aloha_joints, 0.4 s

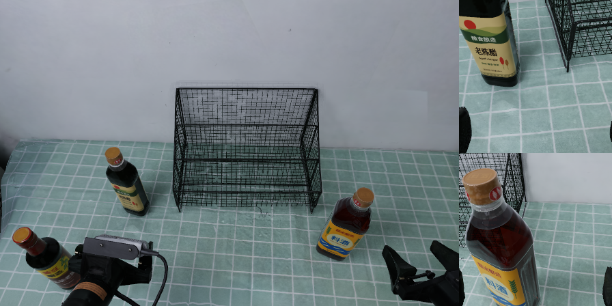R joints 8 28 -21 3 20 1, 226 -248 243, 89 19 -41, 17 -98 -8, 86. L joints -8 42 -16 -1 11 0, 242 271 176, 83 -6 -56, -10 -99 -5, 85. Camera 4 59 794, 61 3 -79, 4 -100 0
[-0.139, 0.725, -0.272, -0.018, 0.187, -0.002, 0.86, 0.139, 0.486, -0.372, 0.051, 0.342, 0.019, 0.86]

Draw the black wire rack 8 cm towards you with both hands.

[-0.179, 0.975, -0.503, 0.063, 0.246, -0.116, 0.78, 0.248, 0.739, -0.642, -0.024, 0.448, 0.080, 0.79]
